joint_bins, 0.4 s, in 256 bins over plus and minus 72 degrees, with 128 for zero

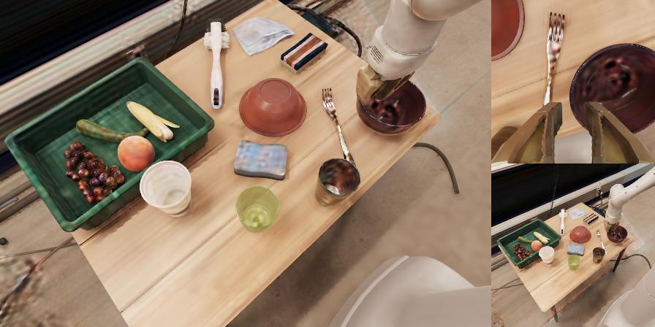R joints -16 29 43 111 -27 53 -113, 416 -191 114, -1 -2 -100, -40 -92 2, 43. Camera 297 271 618, 33 -31 -89, -69 -72 -1

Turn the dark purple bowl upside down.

131 128 128 129 125 129 133 66
